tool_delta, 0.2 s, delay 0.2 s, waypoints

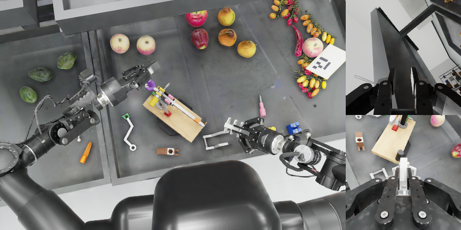R 226 1097 208, -63 66 42, 32 -27 91, 14. L -57 870 356, 81 1 59, -38 77 51, 27. Camera 1314, 0 97 23, 100 0 0

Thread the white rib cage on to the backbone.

R563462511489518545486 L501498501501499499499
